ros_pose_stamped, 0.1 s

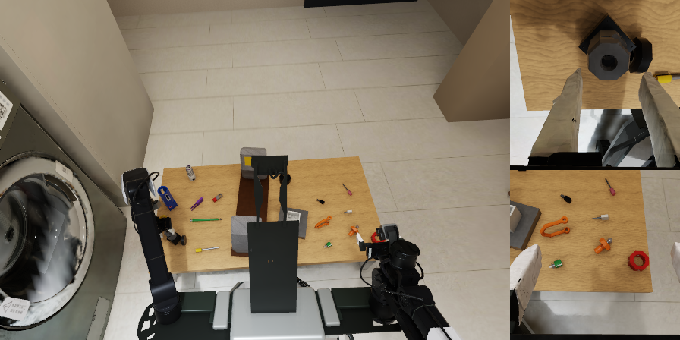R 142 -333 544, 87 -1 -50, 4 -100 8, 101. L 259 418 348, 9 -19 -98, 21 -96 20, 47. Camera -189 39 1439, 56 1 -83, -3 -100 -3
right_pose: {position: {x: 0.1419, y: -0.3327, z: 0.5442}, orientation: {x: 0.865, y: 0.039, z: 0.500, w: 0.026}}
right_gripper: {position: 0.1010}
left_pose: {position: {x: 0.2592, y: 0.4176, z: 0.3475}, orientation: {x: 0.989, y: 0.110, z: 0.032, w: 0.097}}
left_gripper: {position: 0.0466}

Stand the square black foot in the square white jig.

left_pose: {position: {x: 0.2607, y: 0.4164, z: 0.3311}, orientation: {x: 0.988, y: 0.113, z: 0.039, w: 0.093}}
left_gripper: {position: 0.0455}
